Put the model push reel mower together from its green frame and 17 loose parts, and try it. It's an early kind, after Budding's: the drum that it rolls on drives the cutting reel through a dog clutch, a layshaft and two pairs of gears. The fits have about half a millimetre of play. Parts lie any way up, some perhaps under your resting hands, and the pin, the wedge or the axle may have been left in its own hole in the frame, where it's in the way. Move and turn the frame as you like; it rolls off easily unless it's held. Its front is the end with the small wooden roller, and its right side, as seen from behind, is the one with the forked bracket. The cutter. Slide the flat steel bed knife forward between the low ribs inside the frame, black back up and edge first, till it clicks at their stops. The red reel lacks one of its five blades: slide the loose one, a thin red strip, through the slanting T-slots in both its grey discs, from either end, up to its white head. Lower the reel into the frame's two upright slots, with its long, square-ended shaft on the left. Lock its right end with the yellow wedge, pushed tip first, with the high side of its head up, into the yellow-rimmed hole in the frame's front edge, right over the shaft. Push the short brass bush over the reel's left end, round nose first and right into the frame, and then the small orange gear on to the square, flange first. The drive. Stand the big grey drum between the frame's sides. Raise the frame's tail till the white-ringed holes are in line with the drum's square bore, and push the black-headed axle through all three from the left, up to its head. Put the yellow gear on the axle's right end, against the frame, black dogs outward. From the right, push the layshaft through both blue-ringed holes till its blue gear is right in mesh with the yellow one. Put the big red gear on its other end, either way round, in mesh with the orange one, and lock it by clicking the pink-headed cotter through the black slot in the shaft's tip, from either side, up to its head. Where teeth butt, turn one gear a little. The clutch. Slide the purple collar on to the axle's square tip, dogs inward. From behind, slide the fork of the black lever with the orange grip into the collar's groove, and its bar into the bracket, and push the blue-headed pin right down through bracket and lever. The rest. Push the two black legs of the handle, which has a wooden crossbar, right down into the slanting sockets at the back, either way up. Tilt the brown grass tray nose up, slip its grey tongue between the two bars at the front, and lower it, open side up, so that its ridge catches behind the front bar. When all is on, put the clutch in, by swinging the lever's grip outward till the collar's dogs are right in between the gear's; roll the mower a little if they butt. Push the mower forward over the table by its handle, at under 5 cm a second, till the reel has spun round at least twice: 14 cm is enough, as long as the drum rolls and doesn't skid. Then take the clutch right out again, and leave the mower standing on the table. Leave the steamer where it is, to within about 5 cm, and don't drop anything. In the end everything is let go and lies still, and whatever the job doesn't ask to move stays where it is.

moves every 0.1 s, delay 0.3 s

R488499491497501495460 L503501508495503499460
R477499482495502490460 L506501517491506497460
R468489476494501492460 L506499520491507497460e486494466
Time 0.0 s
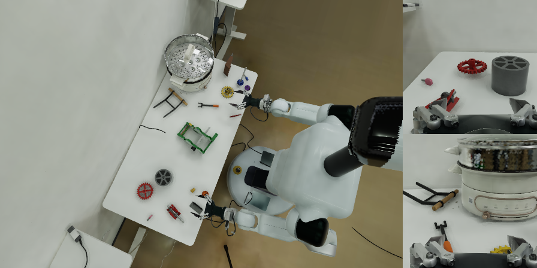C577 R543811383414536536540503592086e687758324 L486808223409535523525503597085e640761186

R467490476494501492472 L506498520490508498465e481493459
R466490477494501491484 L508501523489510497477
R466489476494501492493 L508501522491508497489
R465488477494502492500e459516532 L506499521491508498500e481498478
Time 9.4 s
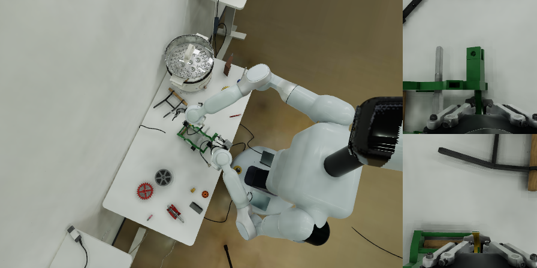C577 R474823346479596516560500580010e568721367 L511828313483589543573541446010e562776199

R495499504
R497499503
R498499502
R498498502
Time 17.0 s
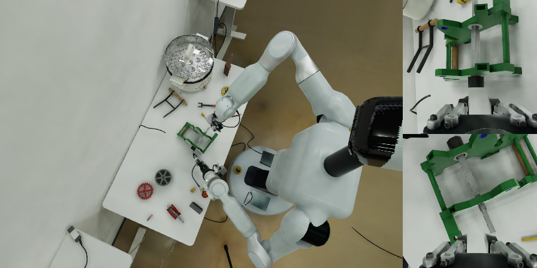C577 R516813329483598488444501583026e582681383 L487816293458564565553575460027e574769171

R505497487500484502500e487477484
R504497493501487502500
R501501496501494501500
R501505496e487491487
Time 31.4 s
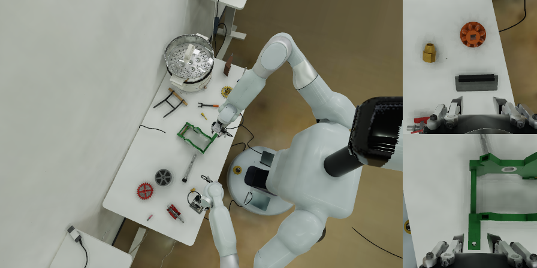C577 R519815321483597483420497560036e569665368 L493818216476593471578500438044e532723155

L498505499
L499503500
hold
hold
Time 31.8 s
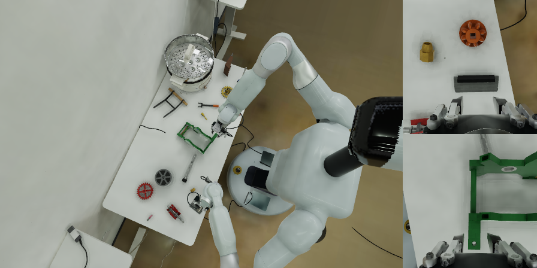C577 R519815321483597483420497560036e569665368 L492820216476592470579500438044e533724155

hold
L504501504505503494484
L508502508509505487484
L505499504509503486489
L505499505509502486500
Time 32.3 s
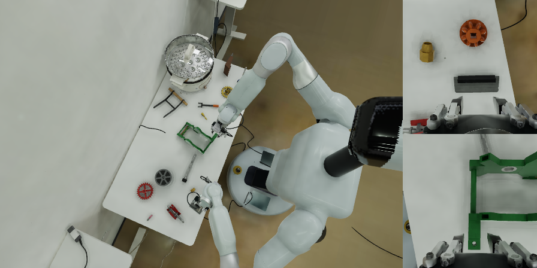C577 R519815321483597483420497560036e569665368 L494821218480595474577499436040e533723154

L506499504509501485500
L506499503509499485500e499490497
L505497502508496485500e497490499
L504496501507495485500
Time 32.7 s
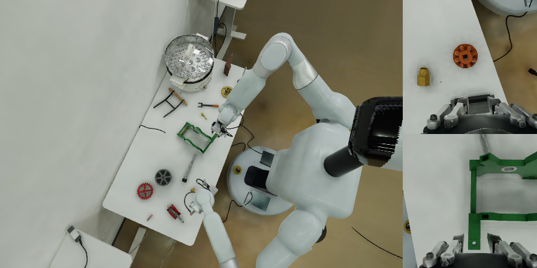C577 R519815321483597483420497560036e569665368 L499821221502599488572490432029e535721152

L503496501506491486500
L503495502505488487500
L503496501503486489500
L503497501501485490500e495493502
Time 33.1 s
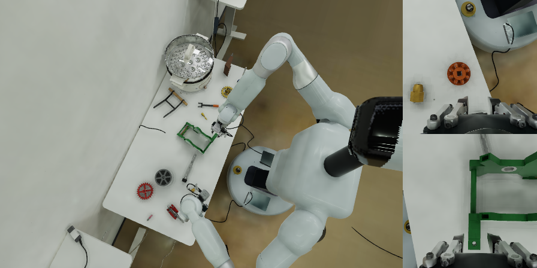C577 R519815321483597483420497560036e569665368 L503820223528596503575480437029e534719152

L502497500500483491500e495490501
L497496498498482494500
L496496497496482496500
L497497498496482498500
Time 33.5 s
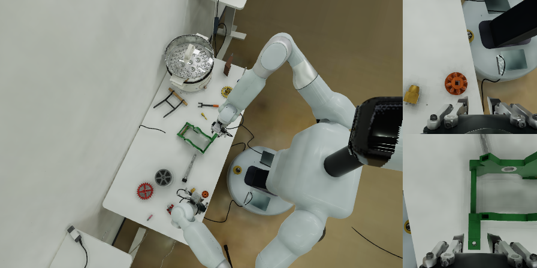C577 R519815321483597483420497560036e569665368 L505818225540591513584469455029e534718152

L496498498496481499500
L497498496495481500500e504489492
L497498497495482501500e504488493
L496497495494483501500
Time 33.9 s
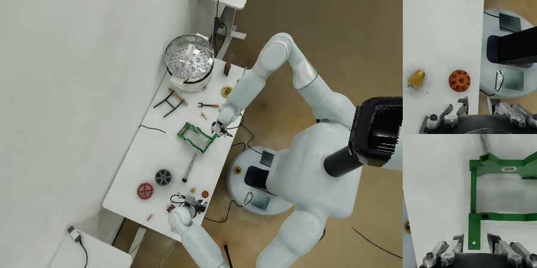C577 R519815321483597483420497560036e569665368 L504817224538590519592465482029e535716150

L495497497494483502500
L495497497494483503500
L493497489491480504500e472414518
L490497482488477505500e475413523
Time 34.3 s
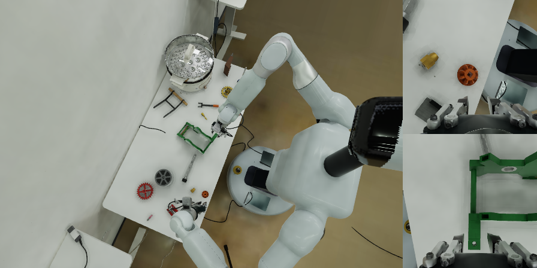C577 R519815321483597483420497560036e569665368 L503817225533592522594465504029e534709149

L488496476486474506500e480419525
L486495471485473507500e487429524
L488495471486476507500e493446519
L493495480489482506500
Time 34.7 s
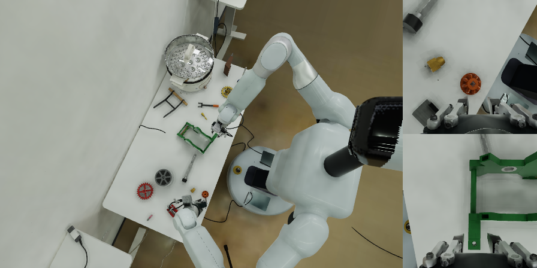C577 R519815321483597483420497560036e569665368 L501816225523595521590471532029e527688155

L497496490491484505500
L498496493492485505500e498485509
L497496493493485505500
L497496493493485505500
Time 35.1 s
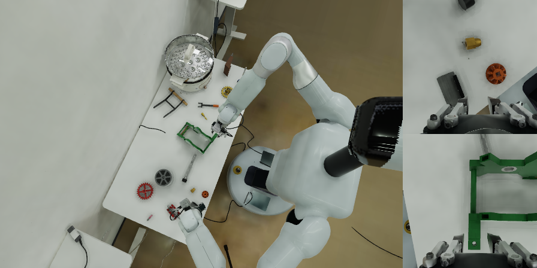C577 R519815321483597483420497560036e569665368 L498815218511599512579484559029e524674160

L498499495493486504500e493486516
L498500497494488504500e489482525
L498504496496494503500
L501508498
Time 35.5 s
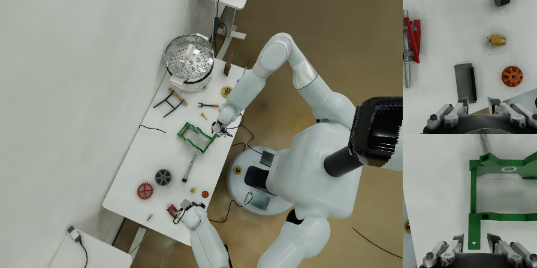C577 R519815321483597483420497560036e569665368 L496814216501600502562498578029e523670164

L502509498e491493519
L500507499e490489524
L499506497
L499507498
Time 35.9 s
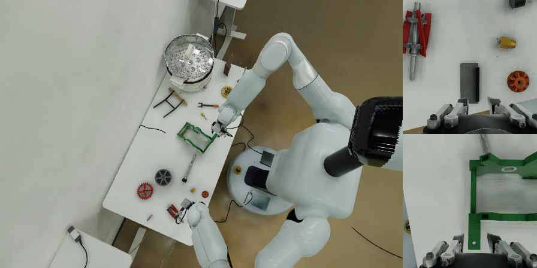C577 R519815321483597483420497560036e569665368 L496817216500600500559500581029e520667170

L500506499e494497514
L500503500e495495513
hold
hold
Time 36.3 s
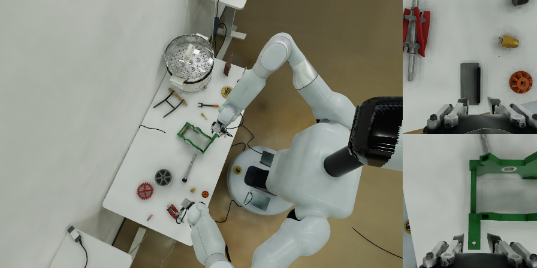C577 R519815321483597483420497560036e569665368 L496819215500600500559500580029e517665175

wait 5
L497510503
L496519505
L498519504
L500516502
